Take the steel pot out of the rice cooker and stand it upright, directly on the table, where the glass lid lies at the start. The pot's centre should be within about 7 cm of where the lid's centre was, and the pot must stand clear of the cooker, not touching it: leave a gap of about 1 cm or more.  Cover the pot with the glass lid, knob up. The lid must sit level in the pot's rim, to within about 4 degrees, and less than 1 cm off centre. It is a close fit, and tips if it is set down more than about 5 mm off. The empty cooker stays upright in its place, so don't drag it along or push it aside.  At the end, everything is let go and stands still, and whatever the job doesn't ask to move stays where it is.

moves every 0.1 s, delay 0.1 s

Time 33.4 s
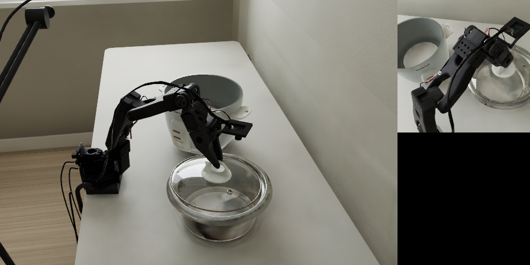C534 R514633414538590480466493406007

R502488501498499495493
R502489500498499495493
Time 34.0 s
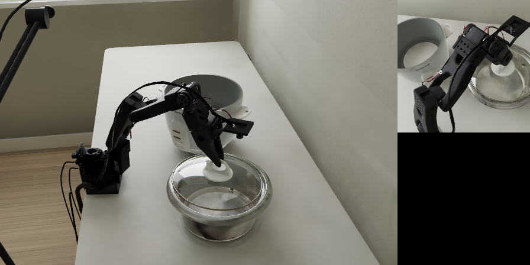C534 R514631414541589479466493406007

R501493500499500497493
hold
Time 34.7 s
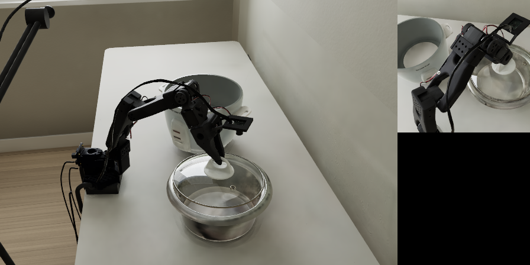C534 R514633414540589479466493406007

R500507501500500500493
R502503504501499499493
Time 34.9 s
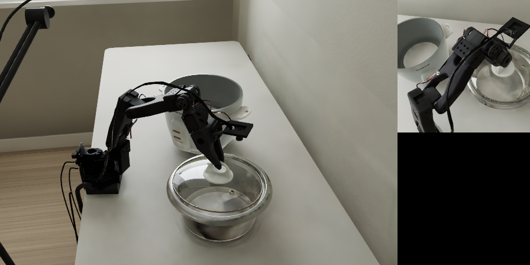C534 R514635414539590479466493406007

R504500507
R504498507
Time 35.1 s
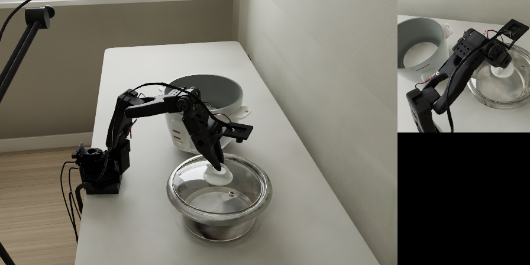C534 R515635416539590480468493406007

R502501503502503498493
R501504499503507497493
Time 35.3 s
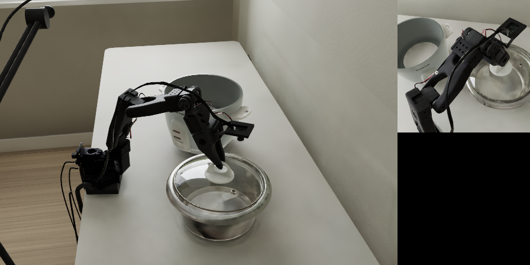C534 R515635416540590481466495406007

R501502499502505497493
R500503499503506498493
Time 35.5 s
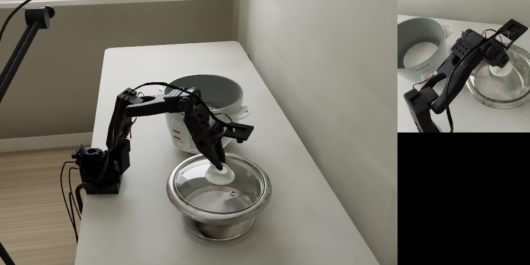C534 R515636416541589480461497408007

R500505498504509498493
R500504498502506499493
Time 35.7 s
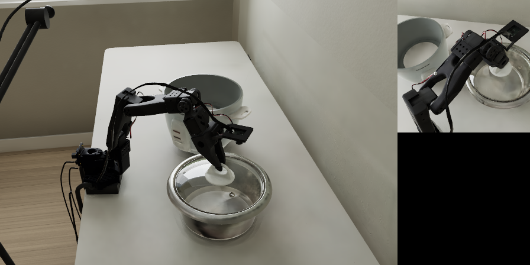C534 R515637416541589480457500410007

R500503499
R499502500
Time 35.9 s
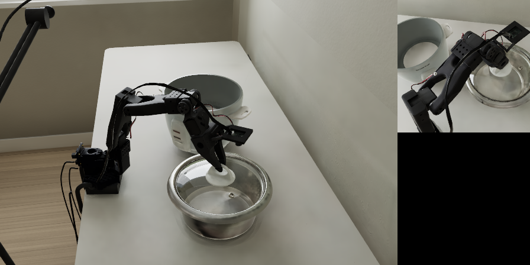C534 R515637416541589480457500410007

hold
hold
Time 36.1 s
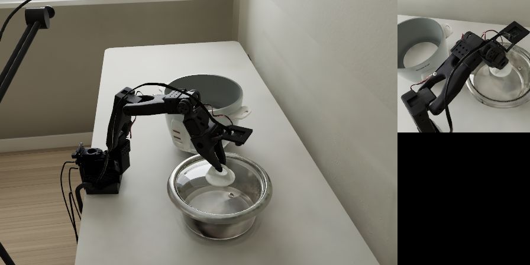C534 R515637416542589480457500410007

hold
hold
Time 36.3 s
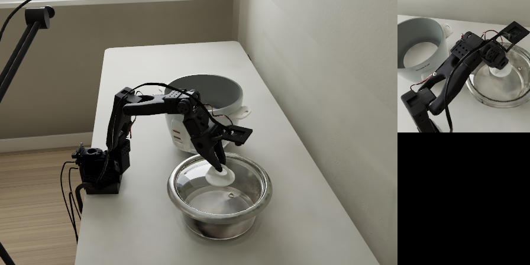C534 R515637416542589480456500410007

hold
R500501500500500500530
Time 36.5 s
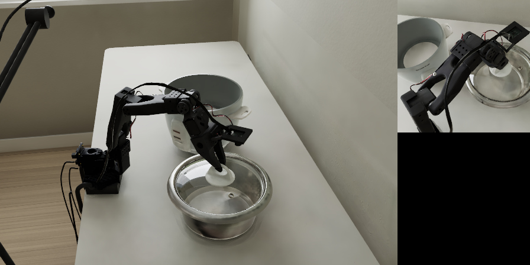C534 R515636416542588480456500410010

R500501499500500500530
R500503500500500501524
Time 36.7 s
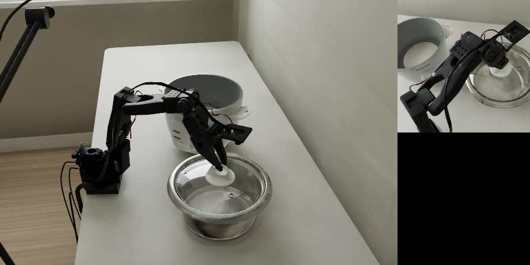C534 R515635416544587479456500410030

R500505500501500502507
R500503500
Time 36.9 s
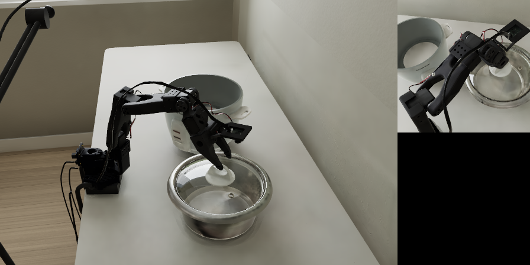C534 R516635416544587479456501410036

R499503500
R499502500
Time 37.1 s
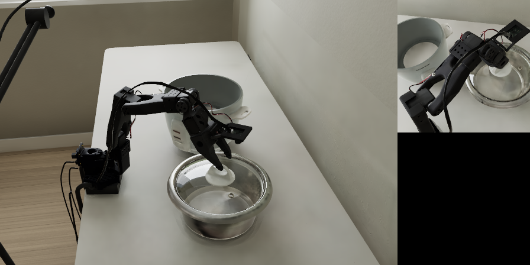C534 R516636416544588479456500410036

R497503495500502501500
R494504489500504501500
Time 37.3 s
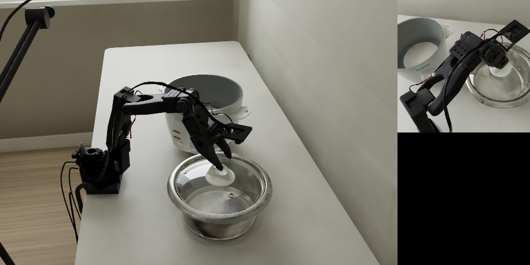C534 R515636416543588479456500410036

R489486492499504499500
R487468500498503496500
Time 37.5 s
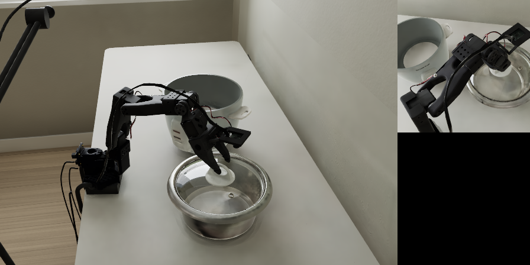C534 R513633414542588477452500412036

R482465505496502492500
R476474507496501491500
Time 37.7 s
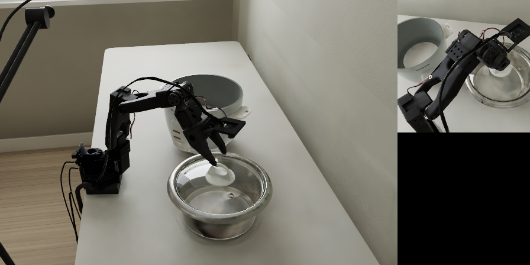C534 R510627415547584475452501412036

R484490504498501496500
R496499501
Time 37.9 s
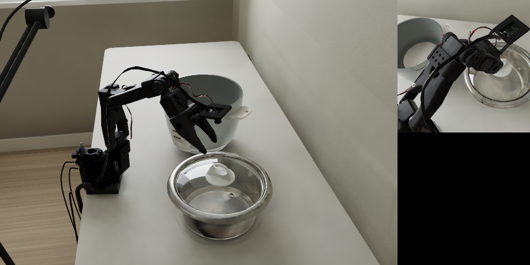C534 R506624416550582473451501413036

hold
hold
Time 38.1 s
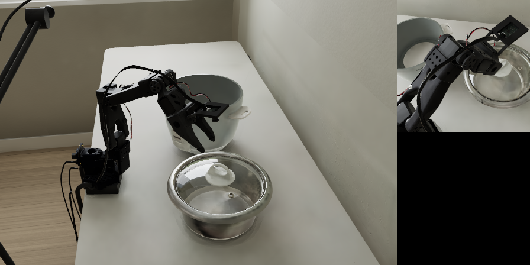C534 R506624416550583473451501413036

hold
hold
hold
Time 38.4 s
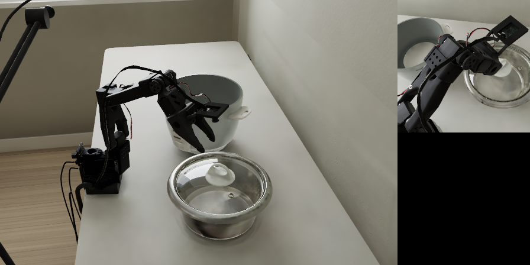C534 R506624416550583473451501413036

hold
hold
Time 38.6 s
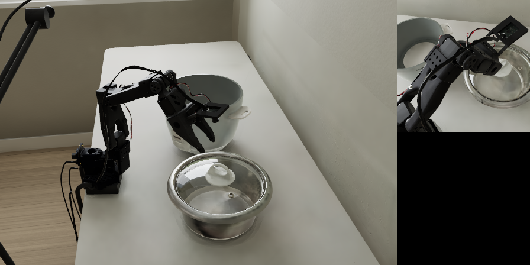C534 R506624416550583473451501413036

hold
hold
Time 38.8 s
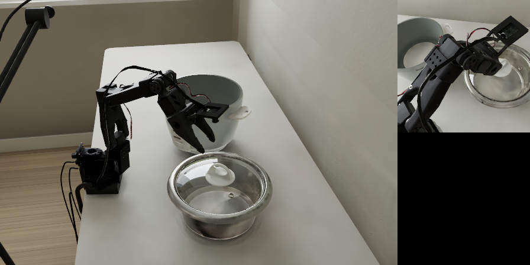C534 R506624416549583473451501413036

hold
hold
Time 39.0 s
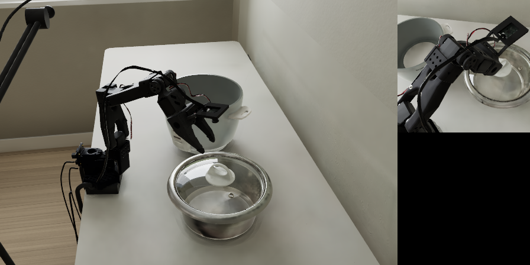C534 R506624416549583473451501413036

hold
hold
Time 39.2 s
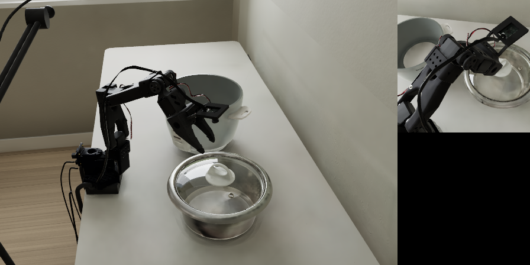C534 R506624416549583473451501413036

hold
hold
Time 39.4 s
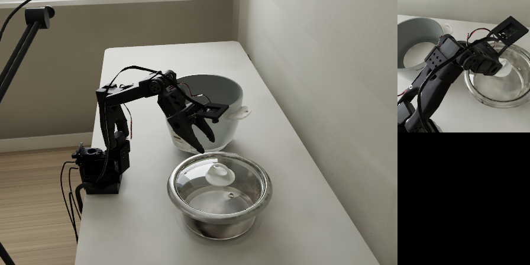C534 R506624416549583473451501413036

done
